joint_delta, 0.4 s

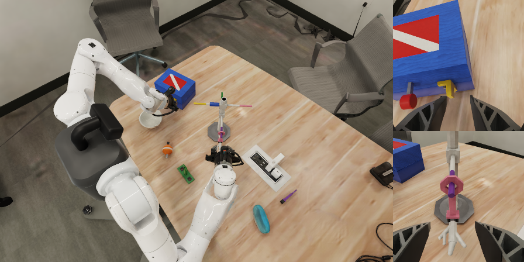R joints -95 -44 85 -118 30 35 31, 428 -130 177, 57 66 -49, 76 -65 -1, 50. L joints -8 -31 37 -125 -123 -4 74, 422 259 135, 59 29 -75, 21 -96 -20, 25. Camera 44 -447 1146, 31 41 -86, 79 -61 0

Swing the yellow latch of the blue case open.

R500500500500500500500501 L484478535506487467504499
